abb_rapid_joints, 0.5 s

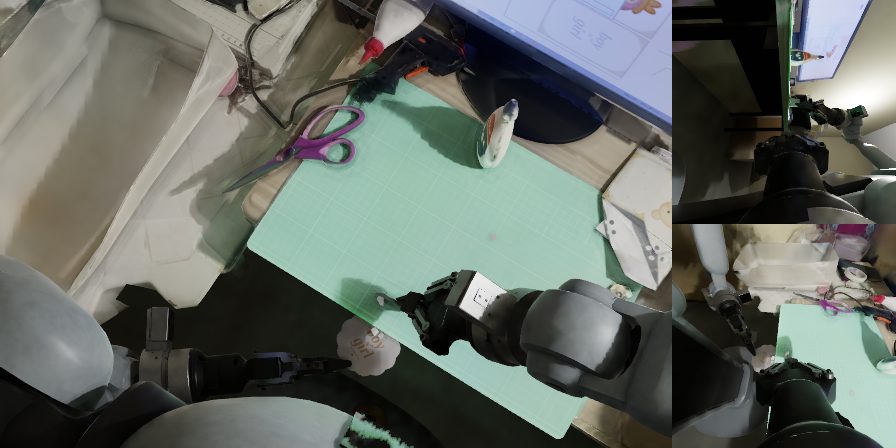R joints 11 59 -96 113 58 -26 0, 254 54 30, -3 53 -85, 100 6 1, 1. L joints 68 -40 64 -78 -127 -21 69, 158 75 -3, 60 -80 -1, 0 -1 100, 1. Camera 84 40 1016, 21 13 -97, 53 -85 0
T_ROB_R: MoveAbsJ [10.8,59.2,-96.3,113.2,58.1,-26.2,0.3], vmax, fine, tool0;
T_ROB_R: g_MoveTo 0.8;
T_ROB_L: MoveAbsJ [68.0,-39.7,64.2,-78.4,-127.4,-21.0,69.2], vmax, fine, tool0;
T_ROB_L: g_MoveTo 1.5;

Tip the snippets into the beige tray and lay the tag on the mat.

T_ROB_R: MoveAbsJ [10.4,59.5,-100.2,118.8,59.8,-26.3,7.9], vmax, fine, tool0;
T_ROB_R: g_MoveTo 0.0;
T_ROB_L: MoveAbsJ [68.3,-39.7,63.7,-78.4,-127.0,-20.9,69.0], vmax, fine, tool0;
T_ROB_L: g_MoveTo 0.0;
